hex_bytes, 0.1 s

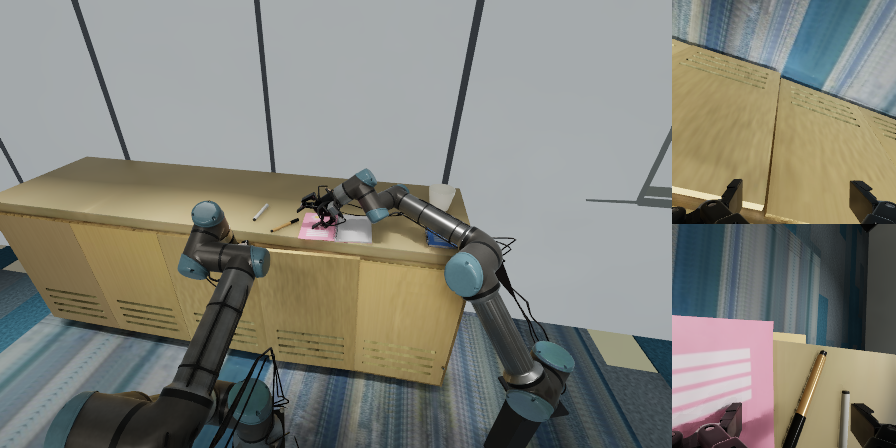R -120 672 1129, -78 62 7, -61 -79 5, 88. L -348 688 896, -6 86 51, -99 2 -16, 88. Camera 719, 0 52 85, 100 -1 0

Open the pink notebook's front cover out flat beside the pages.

7FE82D7BA800800800000800800800800800800000
